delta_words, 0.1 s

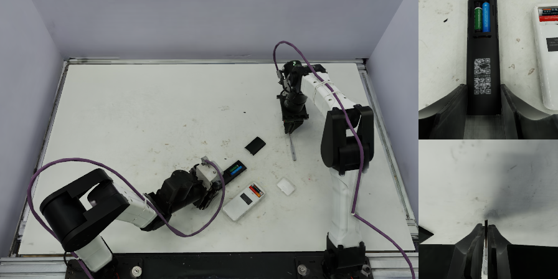R 260 920 595, -1 99 12, 100 0 5, 2. L 5 928 391, 69 45 56, 63 0 -78, 40. Camera 947, 0 86 51, 100 0 0

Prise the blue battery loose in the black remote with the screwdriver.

R right 1 down 1 near 2 tipaway 0 close 2 L left 15 down 23 near 12 tipnear 3 tipleft 4 close 20
